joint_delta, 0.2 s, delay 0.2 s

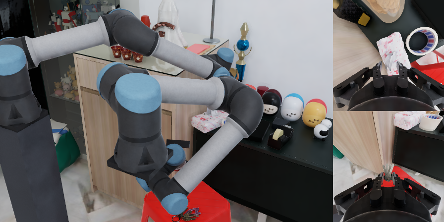R joints -213 16 126 -262 -55 -45, 390 -176 141, 66 26 -71, 37 -93 0, 26. L joints -221 -10 39 -117 -76 2, 767 -163 261, 13 22 -97, -67 -70 -24, 44. Camera -674 -705 1048, 77 43 -48, 48 -87 0

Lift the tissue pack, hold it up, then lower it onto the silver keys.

R500500500500500500474 L503507494498500502500
